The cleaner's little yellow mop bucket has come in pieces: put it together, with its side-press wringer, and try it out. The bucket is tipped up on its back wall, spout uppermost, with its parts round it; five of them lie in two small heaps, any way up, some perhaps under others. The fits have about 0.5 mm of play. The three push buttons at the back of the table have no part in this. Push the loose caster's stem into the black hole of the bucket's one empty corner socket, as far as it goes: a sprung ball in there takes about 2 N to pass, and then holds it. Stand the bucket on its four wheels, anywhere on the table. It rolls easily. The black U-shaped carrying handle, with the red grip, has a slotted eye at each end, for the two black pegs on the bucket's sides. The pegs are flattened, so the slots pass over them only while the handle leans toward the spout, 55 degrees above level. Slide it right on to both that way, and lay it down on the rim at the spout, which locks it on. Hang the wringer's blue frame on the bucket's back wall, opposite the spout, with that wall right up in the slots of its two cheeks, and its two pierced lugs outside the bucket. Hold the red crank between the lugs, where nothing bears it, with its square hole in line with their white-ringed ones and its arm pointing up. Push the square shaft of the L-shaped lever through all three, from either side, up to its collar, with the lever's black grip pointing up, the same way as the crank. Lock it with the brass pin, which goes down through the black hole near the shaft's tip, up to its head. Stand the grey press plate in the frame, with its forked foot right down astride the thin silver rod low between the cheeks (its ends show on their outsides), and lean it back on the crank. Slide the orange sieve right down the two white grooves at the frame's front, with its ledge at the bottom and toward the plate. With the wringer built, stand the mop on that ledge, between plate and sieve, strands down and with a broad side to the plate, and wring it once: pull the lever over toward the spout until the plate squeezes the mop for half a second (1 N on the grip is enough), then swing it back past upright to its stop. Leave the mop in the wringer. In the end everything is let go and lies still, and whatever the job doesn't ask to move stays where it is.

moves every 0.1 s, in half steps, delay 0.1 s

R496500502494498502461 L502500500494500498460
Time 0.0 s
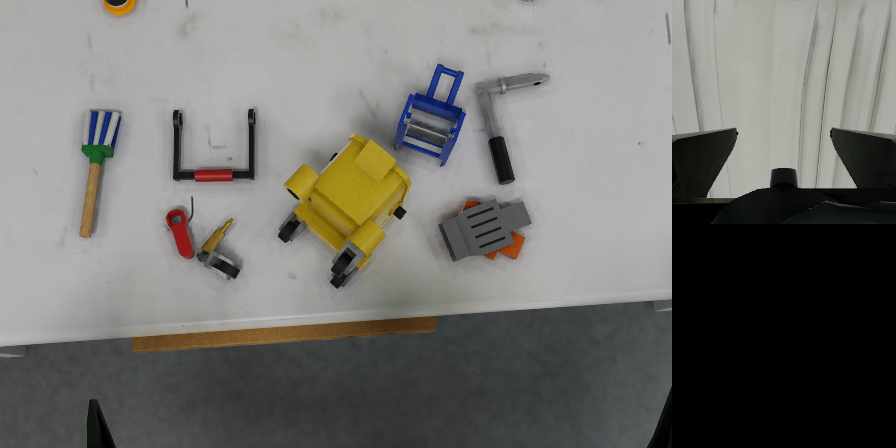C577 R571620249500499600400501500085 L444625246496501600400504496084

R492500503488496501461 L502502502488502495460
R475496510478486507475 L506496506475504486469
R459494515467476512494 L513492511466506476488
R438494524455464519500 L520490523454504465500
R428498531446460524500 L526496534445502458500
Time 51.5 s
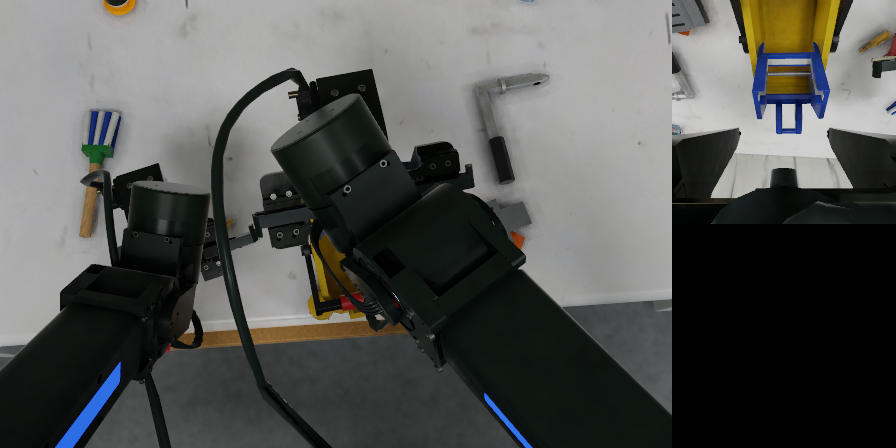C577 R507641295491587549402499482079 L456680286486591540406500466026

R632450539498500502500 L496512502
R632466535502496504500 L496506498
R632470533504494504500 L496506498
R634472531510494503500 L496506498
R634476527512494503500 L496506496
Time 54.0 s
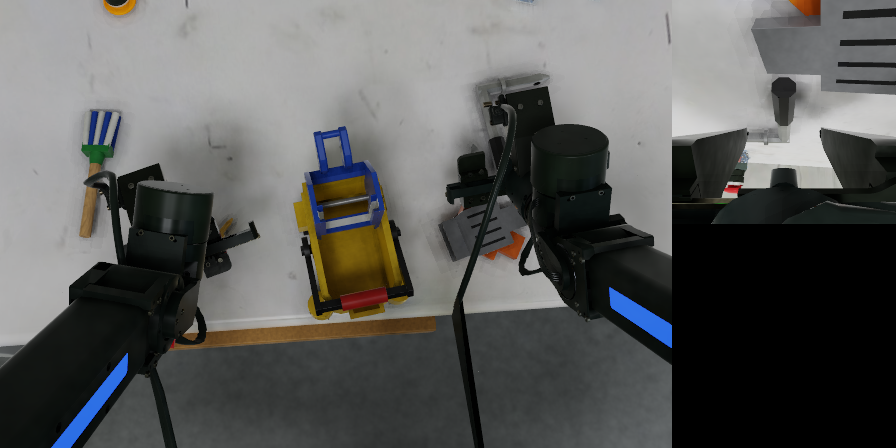C577 R549684317491572569402504482056 L456683287484590540406500465026

R498508506500500502490 L500510502
R497506508 L500510504
R497510508 L500512504
R498514504 L500516502
R498514504 L502514504
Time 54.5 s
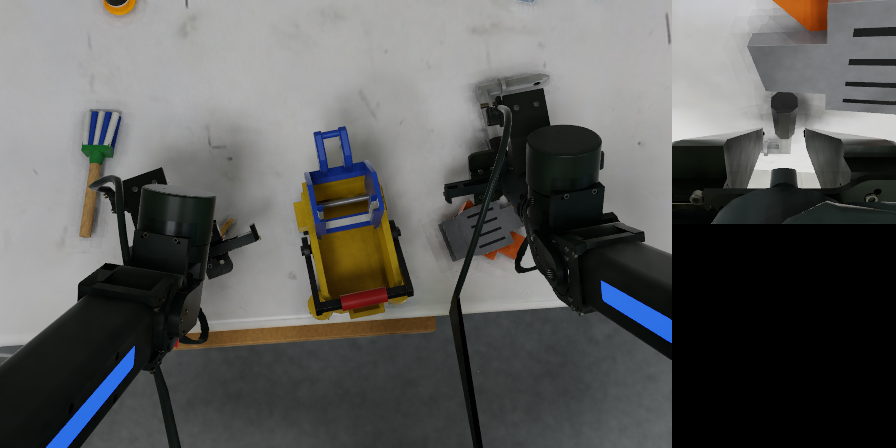C577 R549687318491572569402504483037 L456687287484590540407499464026

R498506506 L502508504
R498500504
R498498504
R498498504
R498498502
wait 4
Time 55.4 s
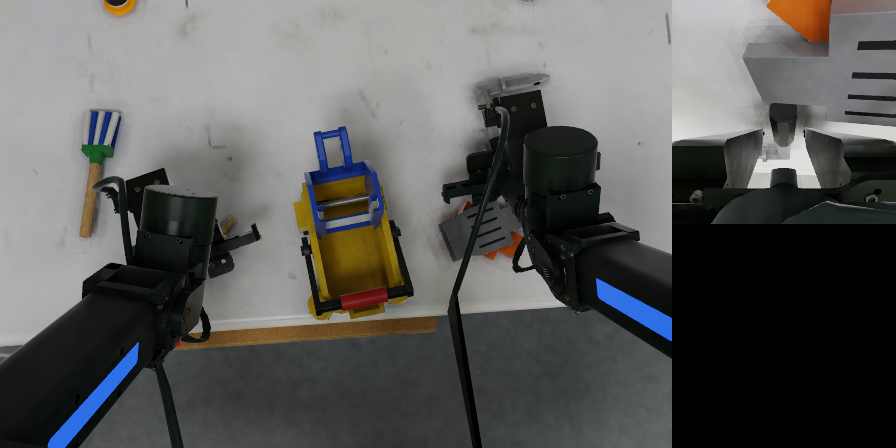C577 R549689318490572569402504482037 L456688287484590540407500464026

hold
R500500502502500500463 L500500498500502500473
R500500500500500500463 L500500498500502500473
R500500500500500500478 L500500498500500500485
R500502498500500500483 L500500498500502500485
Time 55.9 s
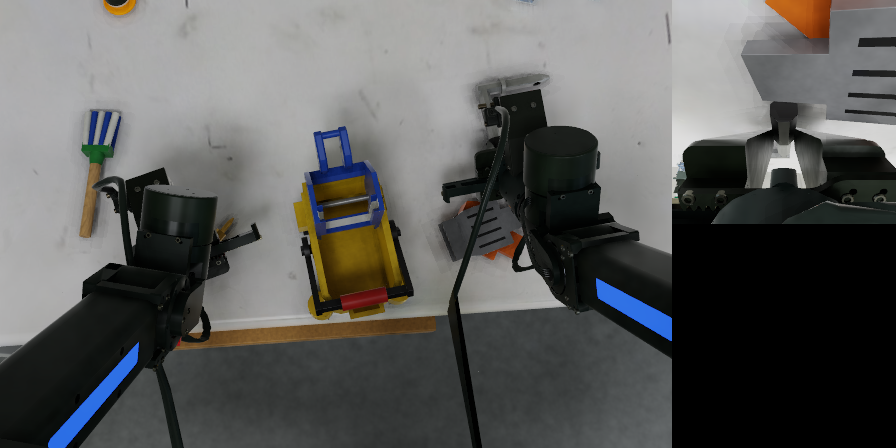C577 R549688319490571569402504482018 L456688287484590540407500464016

R500500498500500500483 L500500498500502500485
R500500498500500500483
hold
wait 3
R500490500498498498490 L502488500
R500478500 L502476500
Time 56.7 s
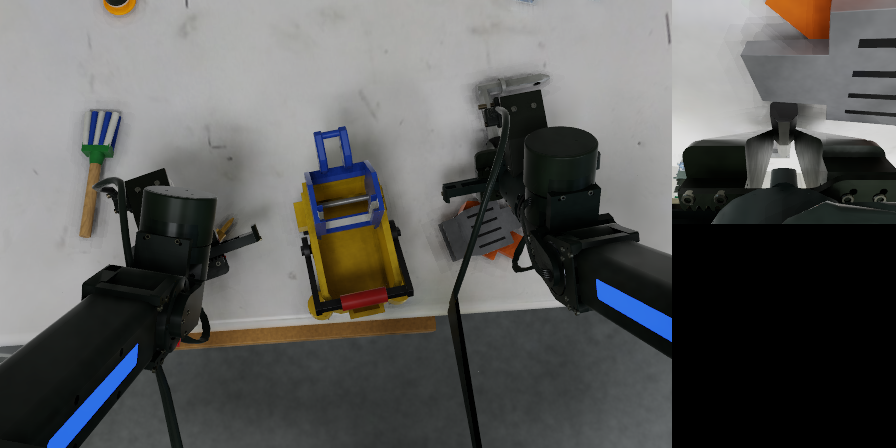C577 R549688319490571569402504482018 L456688287485590540406500465015

R496462504501484484490 L517450515501490486490
R489448511506470472490 L536430532502480470490
R483444517509456458490 L557412544499468450490
R481446517507446450490 L567408545494460437490
R481452515508442446490 L572402537486456433490
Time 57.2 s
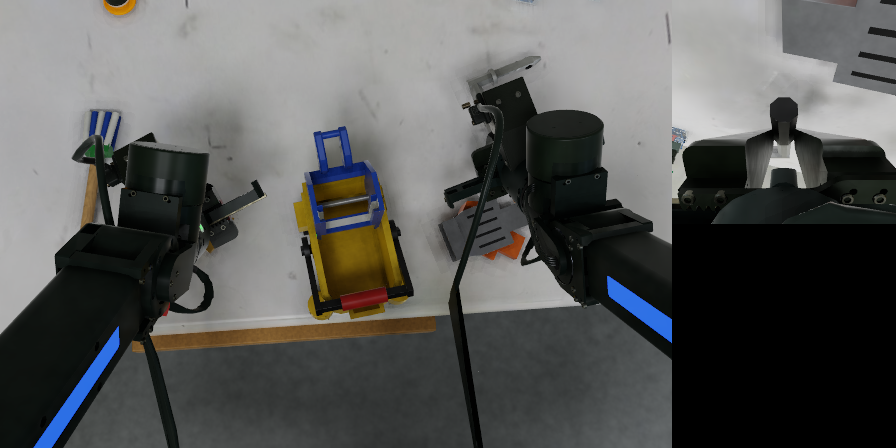C577 R547681319490574567409521463018 L464674294500592539414520453016

R481454513508442446490 L572400529482454433490
R481456513508442446490 L569406519476456432490
R481454513508440446490 L565412512473456432490
R481452511508440446490 L560426508466458434490
R481452509510440447490 L560434504462460435490
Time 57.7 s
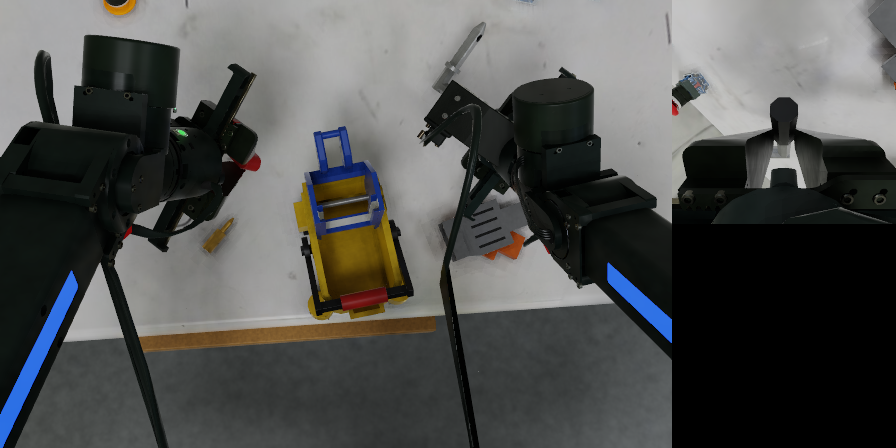C577 R543673320490576564450552430018 L480650301536587533455548425015

R482454507510438447490 L556446504458464437490
R482454507507438448490 L556454504454466437490
R484452505507438448490 L550468505450468439490
R482452503507438450490 L548476505448470440490
R482452503507438450490 L542484507444474442490
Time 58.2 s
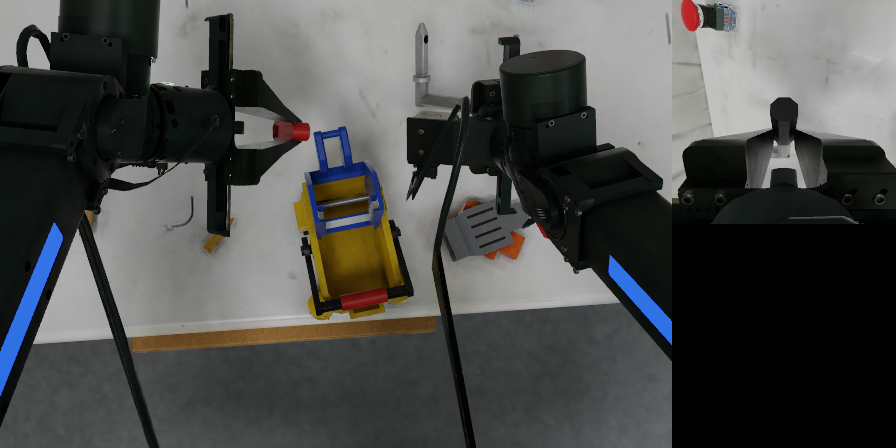C577 R539664320490578562511563423018 L493638302568570521500529404015

R482452501507436450490 L540484509444478442490
R482450497507436450490 L530490508449484448490
R482450497507436450490 L524494506455488457490
R482452495507436450490 L514508505470492474490
R482452493507436452490 L506522504485496487490
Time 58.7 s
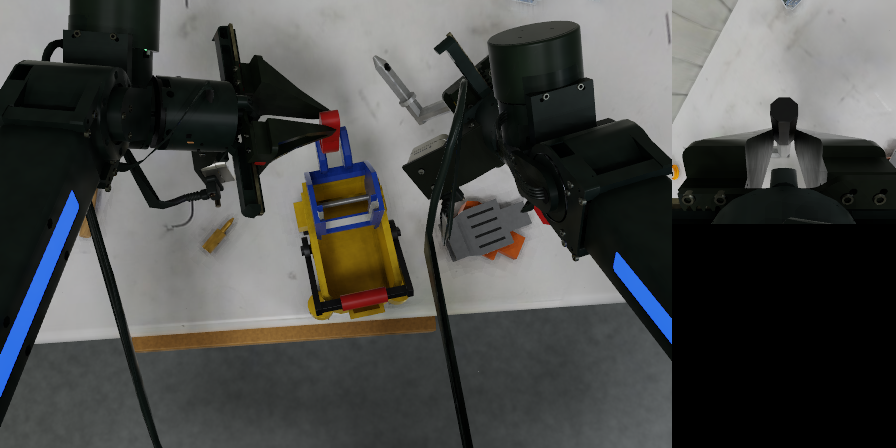C577 R535655320489580560567550445018 L500636304588546511518489402015

R483452489507436452490 L502518502492500493490
R483450489507436452490 L502510502
R483450487507434452490
R483452485507434452490
R481458485505442458490
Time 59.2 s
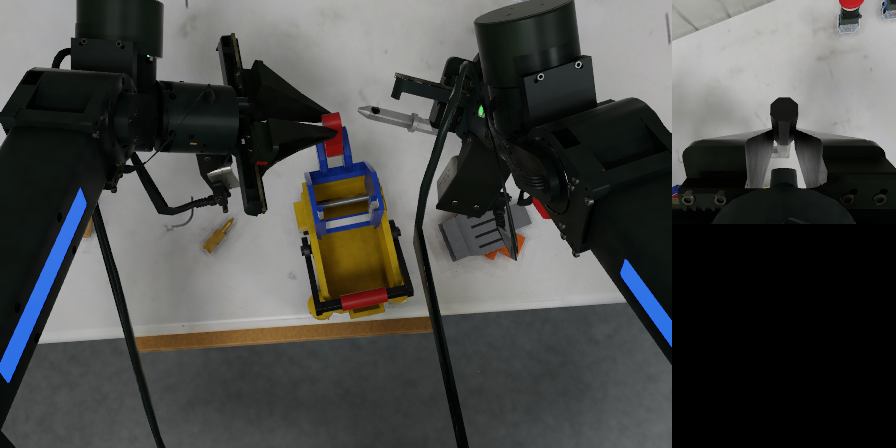C577 R531645317489581557597520490018 L500639304590543510518484403015

R479462485504450464490
R479474487504468476490
R477484488503482486490
R486490495502494494490
R496490500
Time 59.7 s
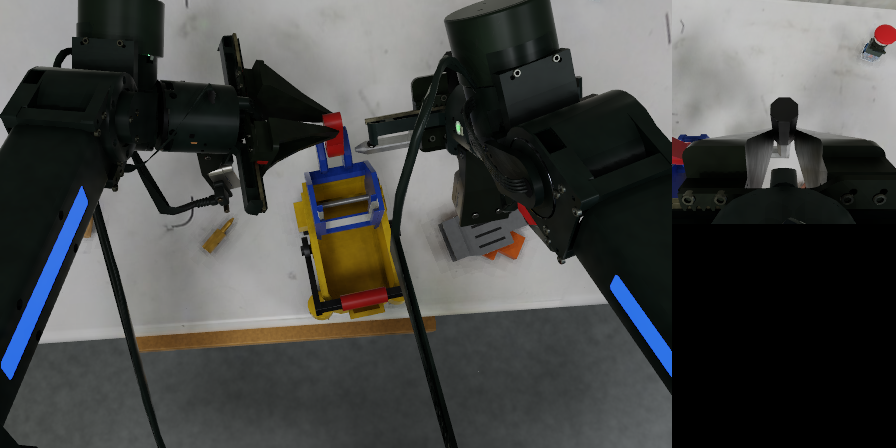C577 R525640314488583555598502519018 L501639304590542509518483403015

R502490504
R502488504
R502490502
R502494500
R502496500
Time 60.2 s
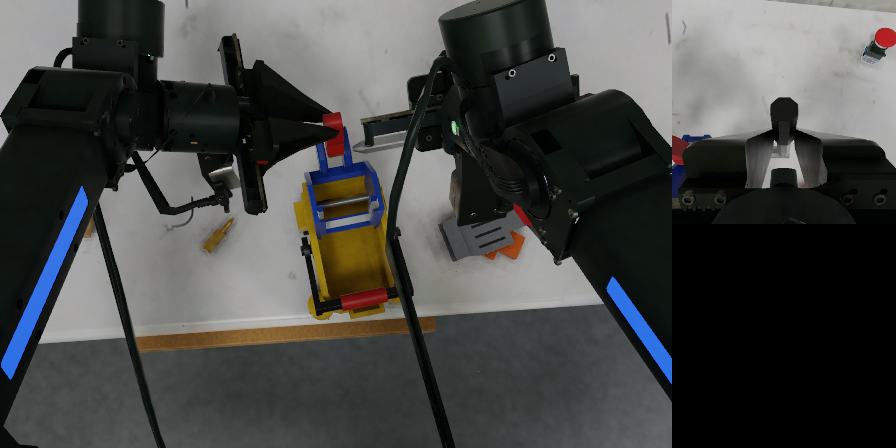C577 R525640314488582556598501519018 L501639304590542509518483403015

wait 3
L500504500
L500510500502498502490
L500514502
L500516502
L498510504
L498514504
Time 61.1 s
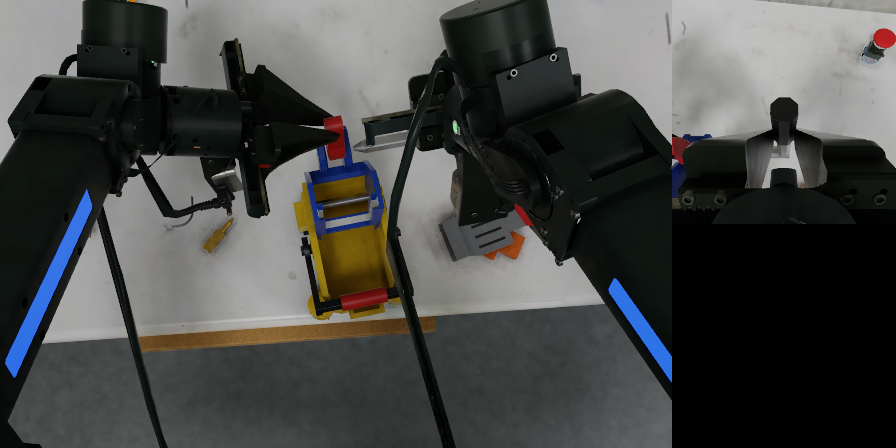C577 R525639314488582556598501519018 L501641304590542510518483403015

L498518504
L498518504
L496524502
L496526502
L498518504
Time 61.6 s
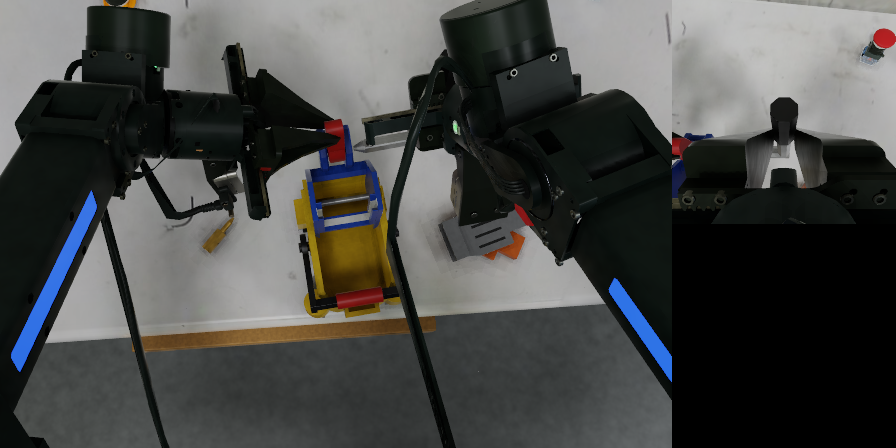C577 R525639314488582556598501519018 L501643304590542510518483403016

L496518504
L496522504
L496522504
L498522502
L498520502
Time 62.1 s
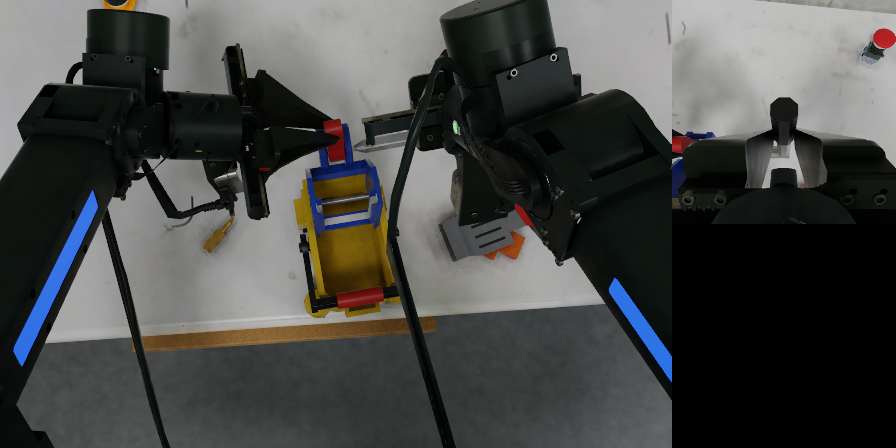C577 R525639314488582556598501519018 L501644305591540510518484403016

L498520502500498506490
L498520502498498506490
L498520502498498506490
L500500500500500500490
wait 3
L500496500
L500490498
L500484498500498504490
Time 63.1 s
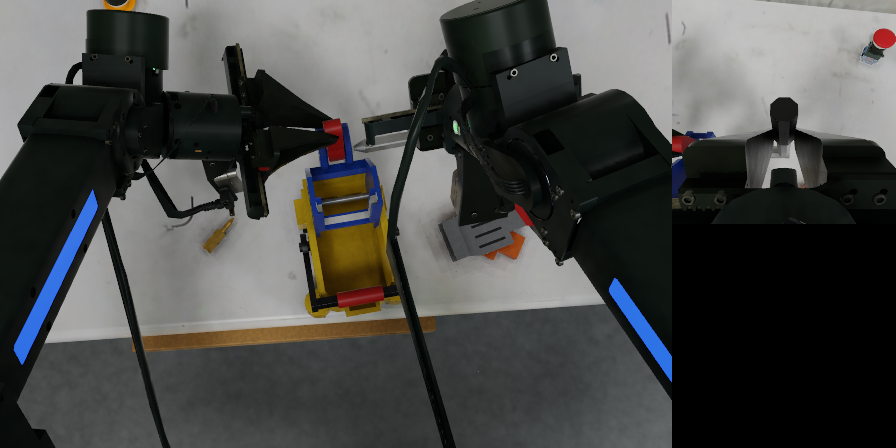C577 R525639314488582556598501519018 L501644305591540509517483403016

L498478500
L498474498
L498470500
L498470500502498502490
L498470500
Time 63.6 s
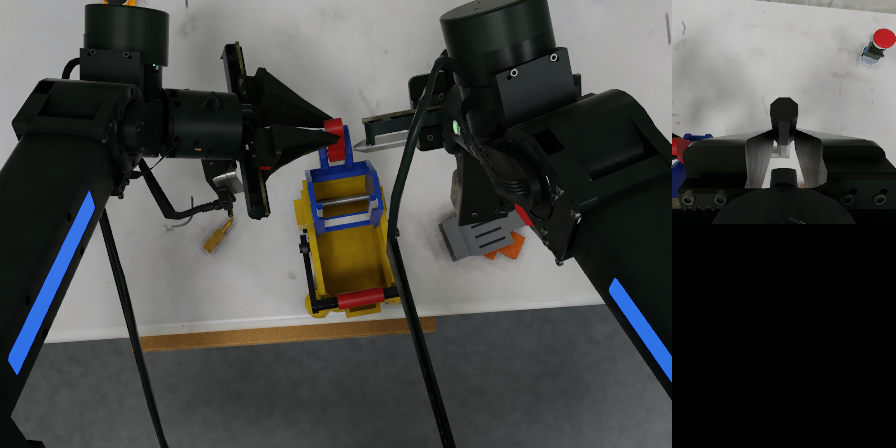C577 R525639314488582556598501519018 L501642304590542510518483403016

L498476500
L498482502
L498486502
L498486502
L498488502
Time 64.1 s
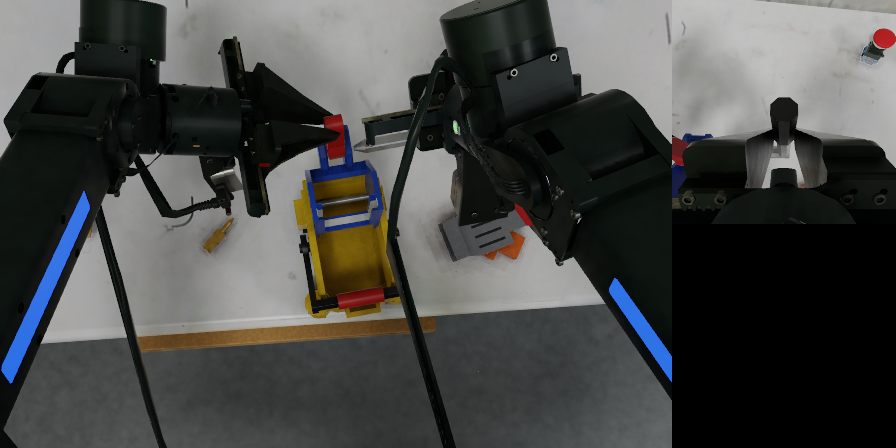C577 R525639314488582556598501519018 L501640304590543510519483403016

L498488502
L498490502
L498492500
hold
hold
hold
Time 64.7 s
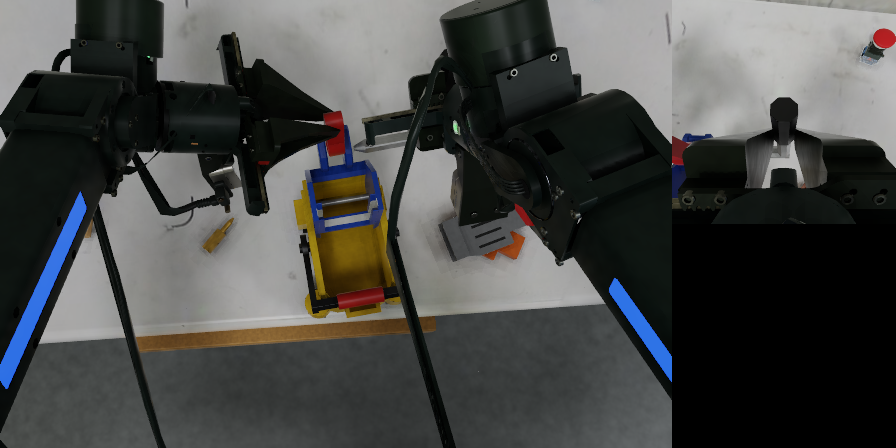C577 R525639314488582556598501519018 L501638304590542511519484403016

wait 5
L502504502
L502506504498504500490
L502510506
L502514502
L502518500
L502518502
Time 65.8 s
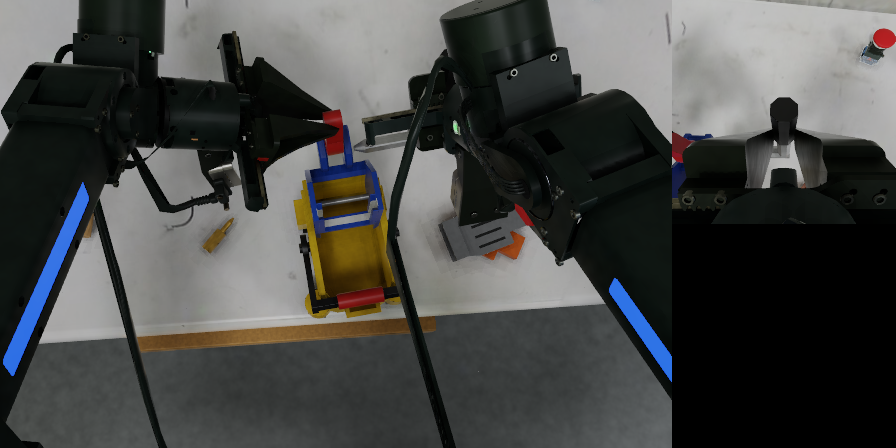C577 R525639314488582556598501519018 L501639305590543509518482403016

L502518502
L502518500
L500520502
L500520502
L500520502
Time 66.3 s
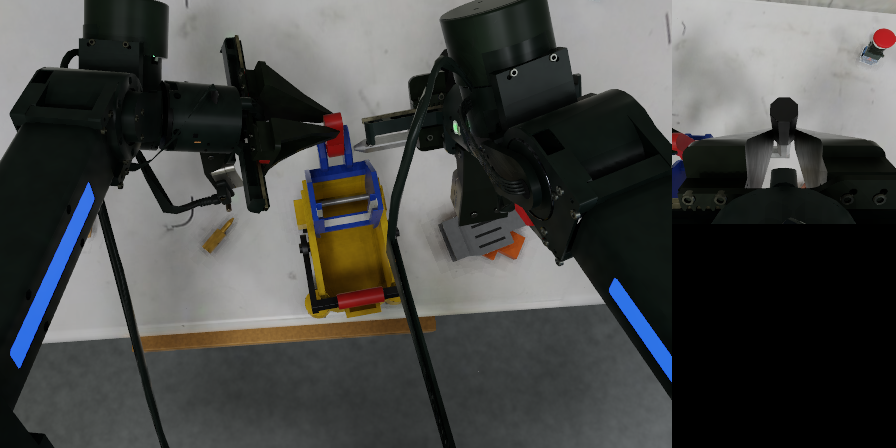C577 R525639314488582556598501519018 L501642305590543509518482403016

L500520502
L500520502
L500522502
L500522502
L500520502
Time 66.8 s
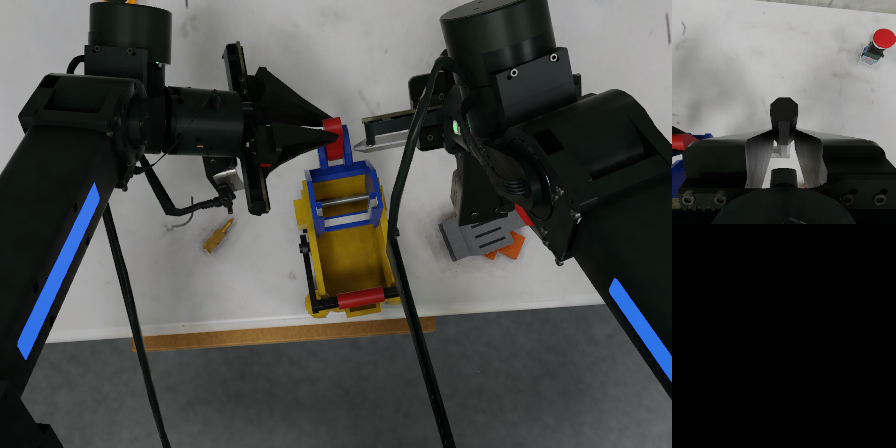C577 R525639314488582556598501519018 L501645305590543509518482403016

L500514500
L500510500
L500508500
L500508500
L500508500
L500506500
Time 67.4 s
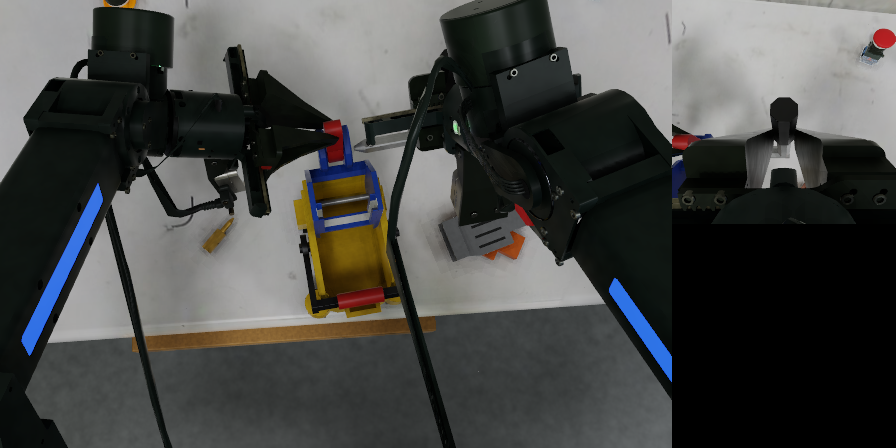C577 R525639314488582556598501519018 L501647306590542509518482403016

hold
hold
hold
R492500497498502498490
R486500497498506498490
R480504495
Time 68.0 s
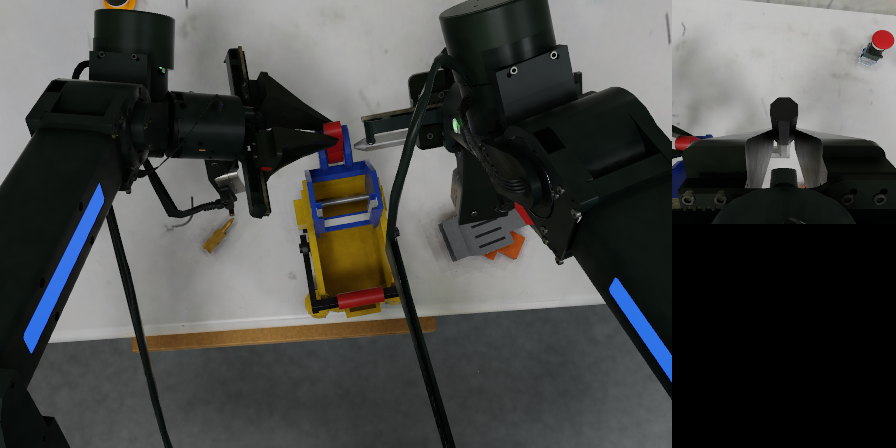C577 R525638314489582556598500519018 L501647306590542509518482403016

R476512492
R472510492496500502490
R472506494498498504490
R472504494498498506490
R466502494497498508490
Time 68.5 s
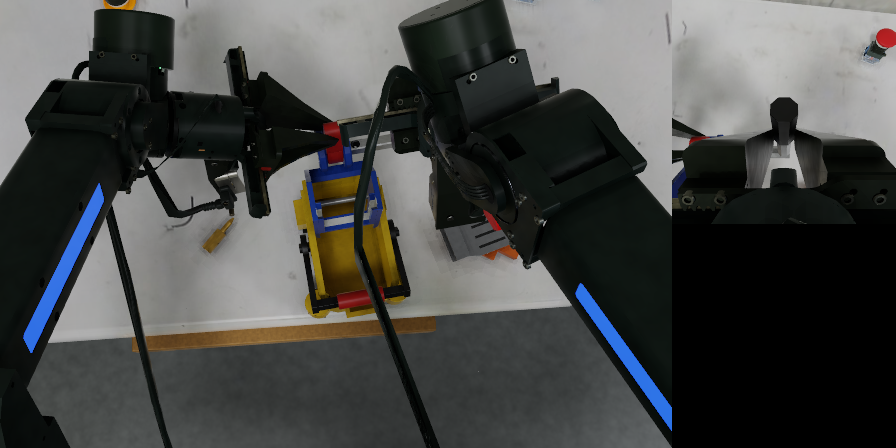C577 R521639313492582556599498517018 L501647306590542509518482403016

R460502493499498508490
R458500493500498506490
R458500493500498506490
R462500493498498506490
R464500494498498506490
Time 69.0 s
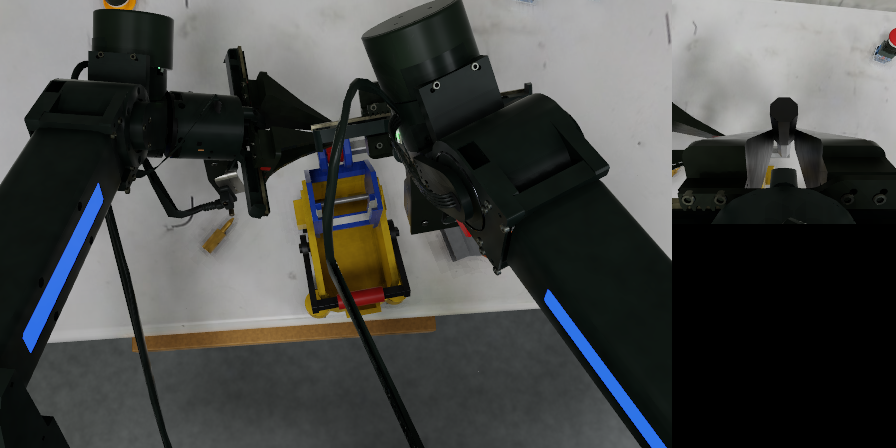C577 R515639312491582556598499517018 L501647305590542509517482403016

R464500494500498506490
R470500494500498506490
R472500496500498506490
R472500496498498506490
R474498496
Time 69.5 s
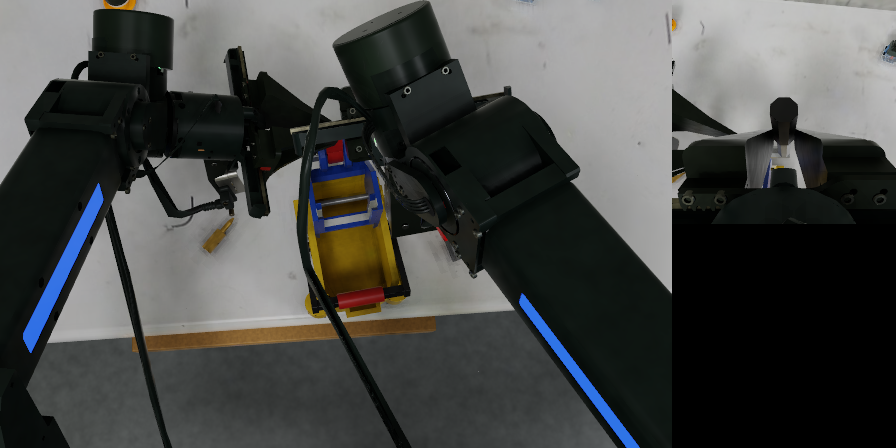C577 R512639311490583556598500518018 L501647305590542509517482403016

R480498497
R484498497
R490500497500500504490
R496500500500500502490
R502500500502502500490
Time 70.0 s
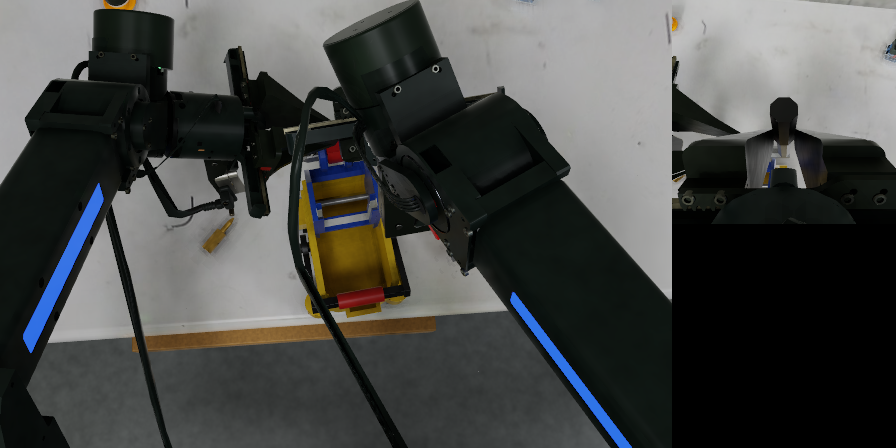C577 R511639311491583555599500517018 L501647305590542509517482403016

hold
hold
hold
hold
hold
